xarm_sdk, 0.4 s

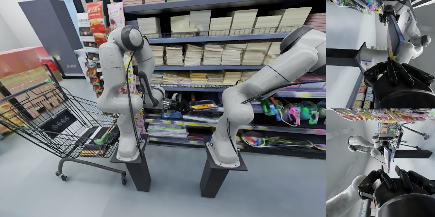R 232 -337 195, -32 95 0, 0 0 -100, 48. L 149 -126 189, -36 -93 0, 0 0 100, 8. Camera -526 -7 689, 80 11 -58, 10 -99 -6
right.set_servo_cartesian([232.2, -337.4, 194.7, -89.9, 0.2, 18.8])
right.set_gripper_position(463)
left.set_servo_cartesian([148.8, -126.2, 189.1, 89.9, 0.1, -21.3])
left.set_gripper_position(77)

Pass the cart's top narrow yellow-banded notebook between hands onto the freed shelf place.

right.set_servo_cartesian([225.7, -304.3, 190.3, -90.1, 0.2, 18.6])
right.set_gripper_position(396)
left.set_servo_cartesian([148.7, -126.1, 189.0, 89.9, 0.2, -21.4])
left.set_gripper_position(0)
